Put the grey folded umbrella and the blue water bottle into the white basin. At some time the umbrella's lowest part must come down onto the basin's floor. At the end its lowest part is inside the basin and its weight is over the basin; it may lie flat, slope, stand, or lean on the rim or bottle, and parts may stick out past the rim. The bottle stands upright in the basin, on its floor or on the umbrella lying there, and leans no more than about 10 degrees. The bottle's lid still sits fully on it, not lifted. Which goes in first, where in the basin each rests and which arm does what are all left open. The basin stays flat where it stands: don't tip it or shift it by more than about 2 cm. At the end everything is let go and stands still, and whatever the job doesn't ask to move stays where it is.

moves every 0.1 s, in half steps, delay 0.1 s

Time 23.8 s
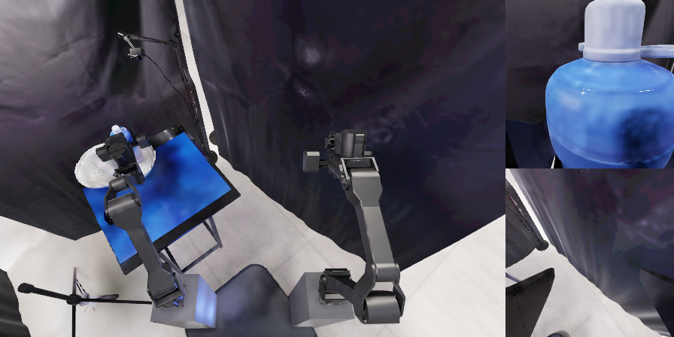C557 R554669375498565576600506498085 L363702429453501588588497547062

L499504499499500499521
hold
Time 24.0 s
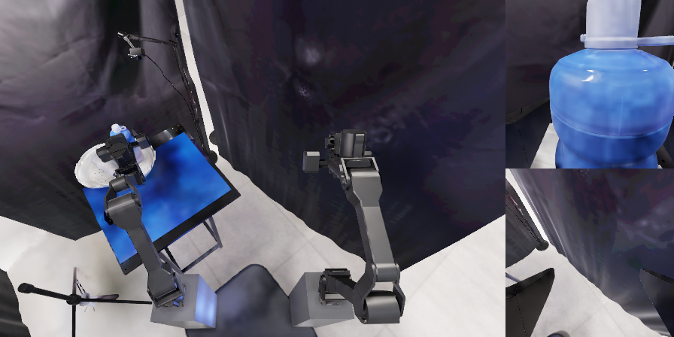C557 R554669375498565576600506498085 L363704429453501588588497547087

L500496500
hold
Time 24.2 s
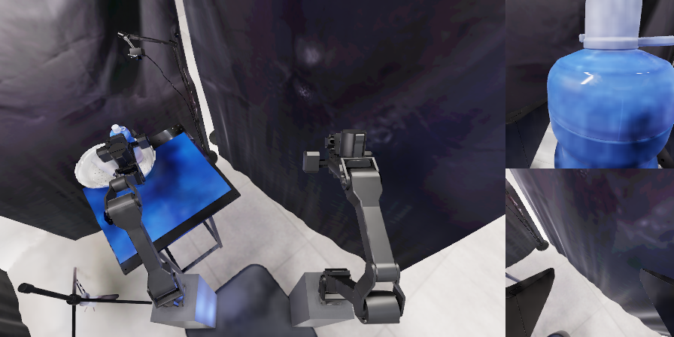C557 R554669375498565576600506498085 L363704429453502588588497547086

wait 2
L504494490
L509488481
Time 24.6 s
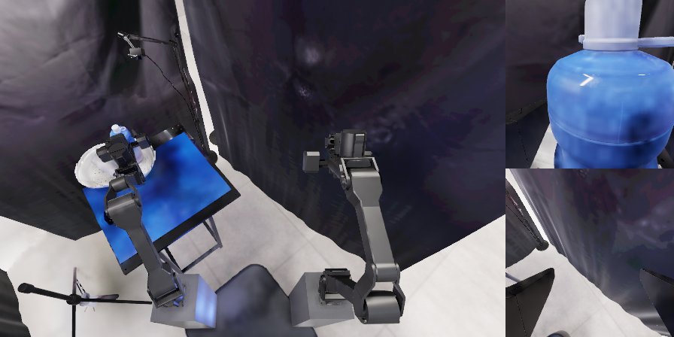C557 R554669375498565576600506498085 L363703428453502588588497547086

L512486475
L508492483
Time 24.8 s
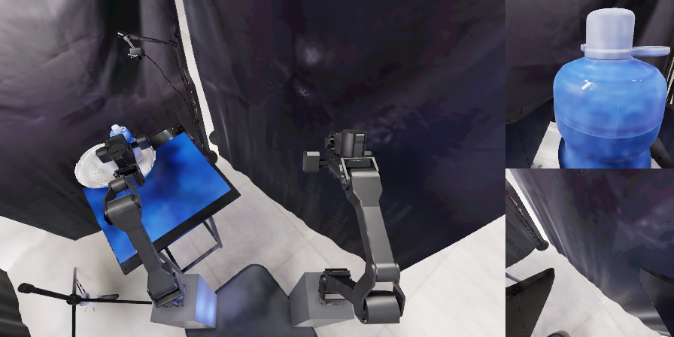C557 R554669375498565576600506498085 L364702426453502588588497547086

L511490483
L510490477
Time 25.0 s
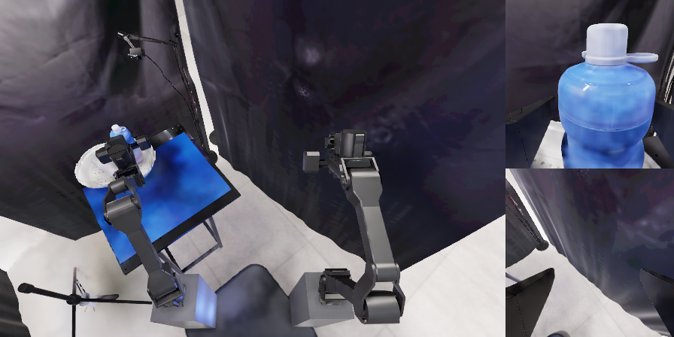C557 R554669375498565576600506498085 L365701425453502588588497547086

L512488475
L510488477
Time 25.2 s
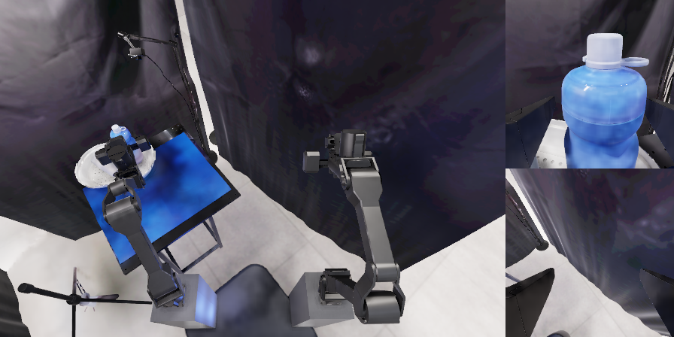C557 R554669375498565576600506498085 L366699422453502588588497547086

L512488475
L512488475
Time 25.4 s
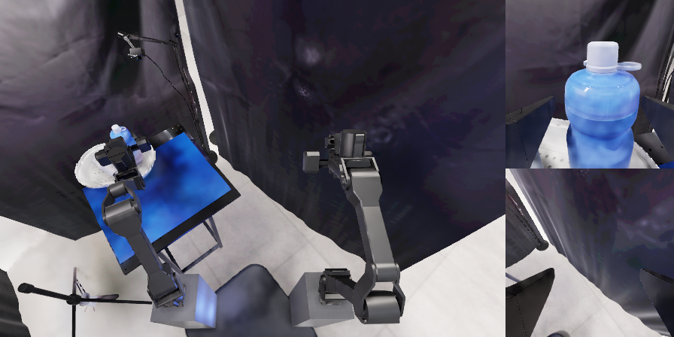C557 R554669375498565576600506498085 L367698420453501588588497547086

L509492478
L517468461
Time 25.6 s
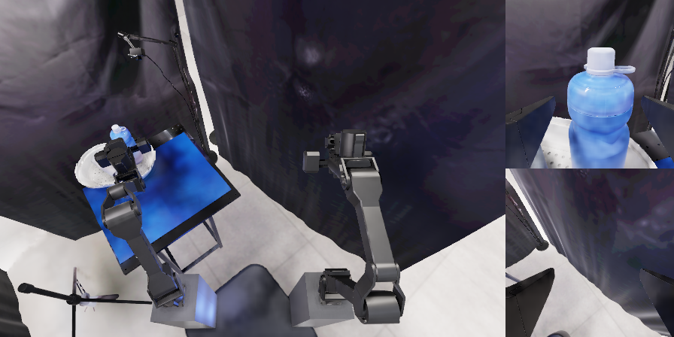C557 R554669375498565576600506498085 L368697418453501588588497547086

L528450439
L528446439
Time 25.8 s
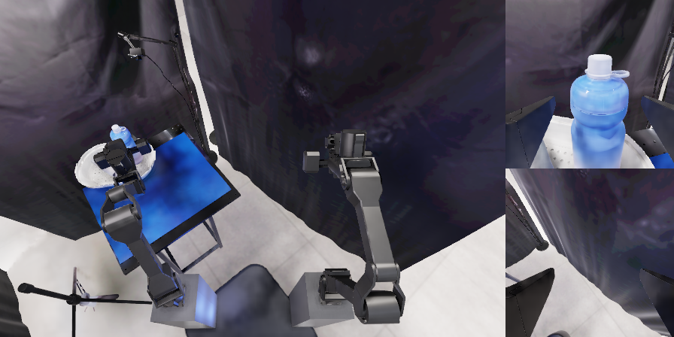C557 R554669375498565576600506498085 L370693413453501588588497547086

L525454452
L513474474
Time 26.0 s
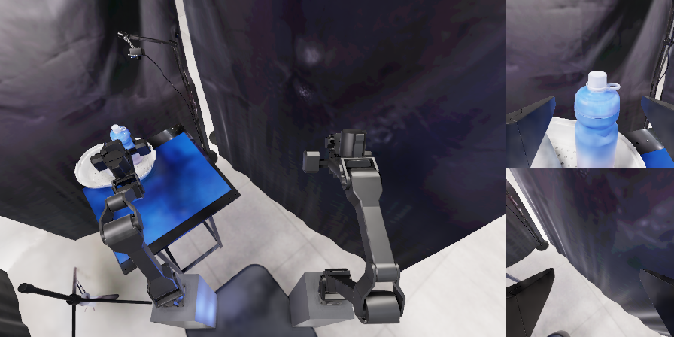C557 R554669375498565576600506498085 L373687408453501588588497547086

L505490491
hold
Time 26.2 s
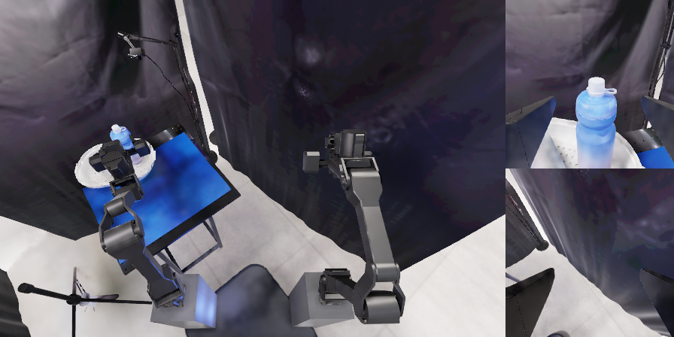C557 R554669375498565576600506498085 L374685406453501588588497547086

hold
hold
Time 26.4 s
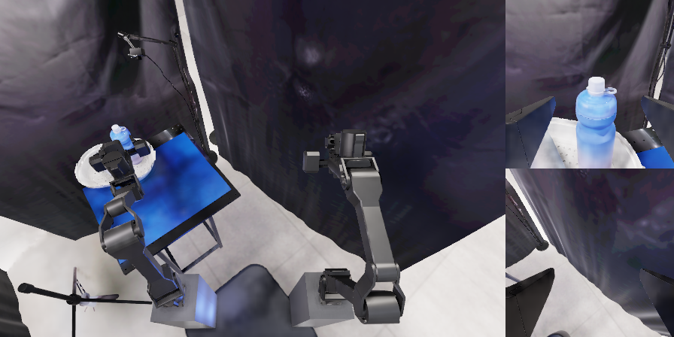C557 R554669375498565576600506498085 L374685406453501588588497547086

L499504499
hold
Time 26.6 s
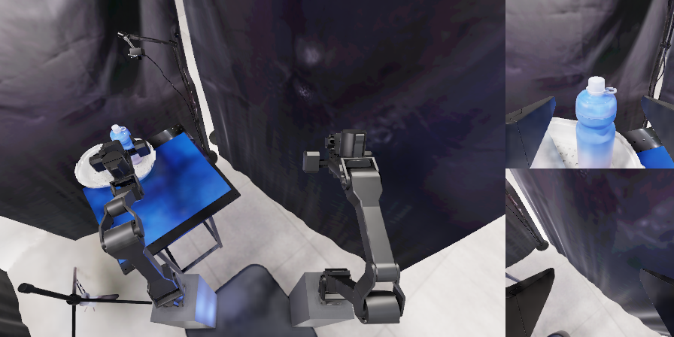C557 R554669375498565576600506498085 L374685406453501588588497547086

hold
hold
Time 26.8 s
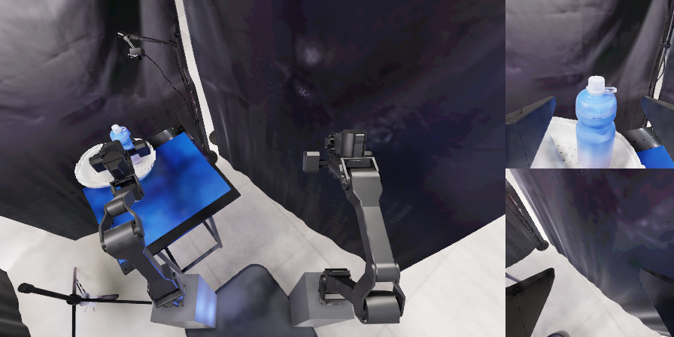C557 R554669375498565576600506498085 L374685406453501588588497547086

hold
hold
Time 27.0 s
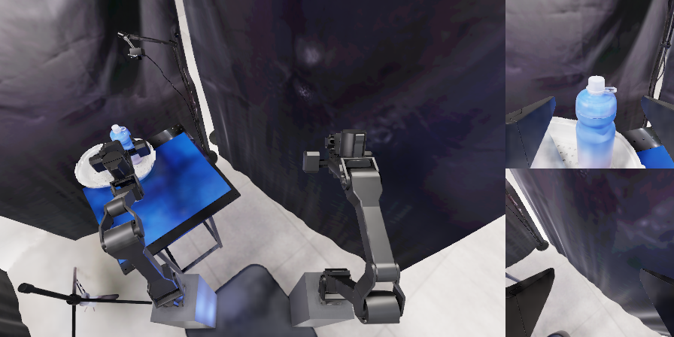C557 R554669375498565576600506498085 L374685406453501588588497547086

hold
hold
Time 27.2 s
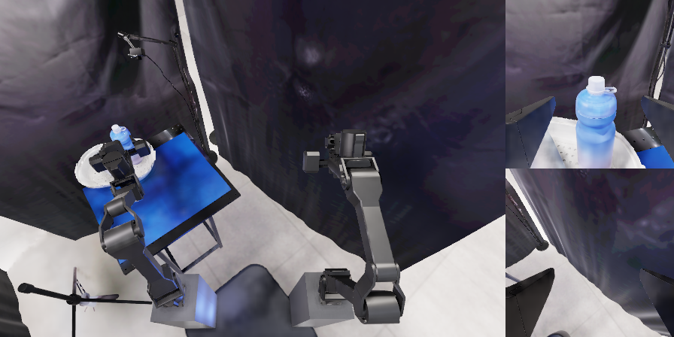C557 R554669375498565576600506498085 L374685406453501588588497547086

hold
hold
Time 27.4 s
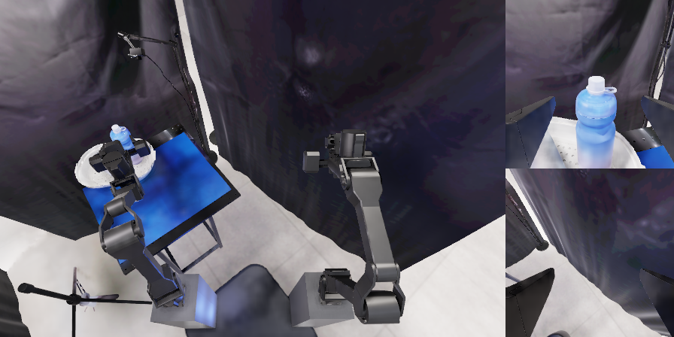C557 R554669375498565576600506498085 L374685406453501588588497547086

done
